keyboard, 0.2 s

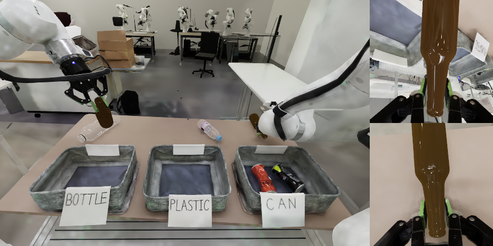R 433 537 695, 0 87 50, 100 0 0, 32. L -279 288 501, 53 79 -32, 70 -19 69, 32. Camera 560, 2 57 82, 100 -3 0

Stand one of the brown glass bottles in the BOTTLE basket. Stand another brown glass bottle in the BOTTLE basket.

R> x32 L> a38 r9 s37 k11 q1 l6 x32
